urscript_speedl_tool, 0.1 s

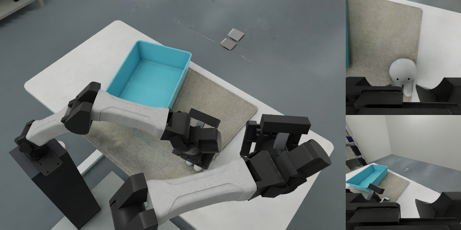R 226 674 401, 6 32 95, 100 1 -7, 73. L 74 901 450, 33 86 38, 85 -10 -52, 73. Camera 932, 0 82 57, 100 0 0

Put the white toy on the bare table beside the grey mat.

speedl(in_tool([0.000, 0.000, 0.000, 0.00, 0.00, 0.00]), a=5) # right
rq_move(2) # right
speedl(in_tool([0.000, 0.005, -0.007, 0.00, 0.00, 0.00]), a=5) # left
rq_move(4) # left
